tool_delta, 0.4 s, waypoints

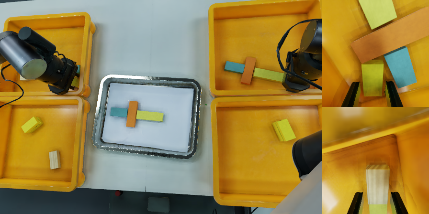R 293 699 205, 0 100 0, -28 0 -96, 37. L -429 699 226, 0 100 1, 35 -1 93, 35. Camera 720, -15 97 17, 99 15 0

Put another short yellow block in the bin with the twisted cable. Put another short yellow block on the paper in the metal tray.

R501503459500500512499 L502494443501500485499
